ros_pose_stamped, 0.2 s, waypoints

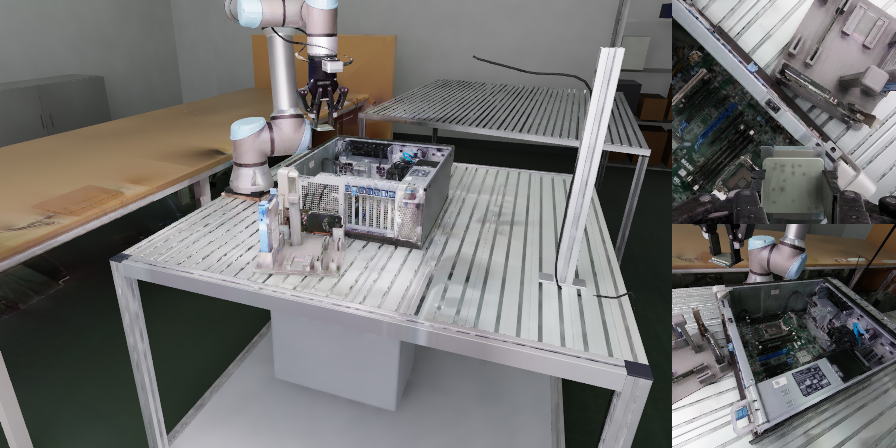R 353 -197 306, 0 0 -100, -70 -71 0, 40. Camera 851 -1372 570, -33 85 -40, 93 37 0
pose: {position: {x: 0.3530, y: -0.1975, z: 0.3056}, orientation: {x: -0.925, y: 0.381, z: 0.002, w: 0.001}}
gripper: {position: 0.0403}

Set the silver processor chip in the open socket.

pose: {position: {x: 0.3564, y: -0.1942, z: 0.2942}, orientation: {x: -0.919, y: 0.394, z: 0.001, w: 0.000}}
gripper: {position: 0.0000}
